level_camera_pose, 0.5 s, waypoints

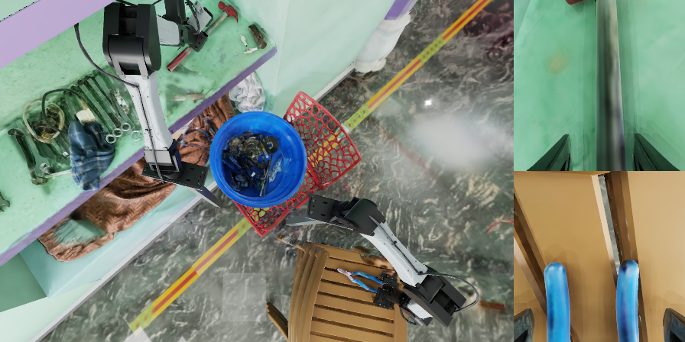R 581 1115 -255, -2 100 2, -40 1 -92, 88. L -203 709 737, 22 66 71, 76 34 -55, 44. Camera 1136, 2 97 26, 100 -2 0
R645779186498600502460501408088 L449677434522566571576534445044

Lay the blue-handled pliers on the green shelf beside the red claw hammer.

R647779186499600501461501408088 L448679433521569569576534444045
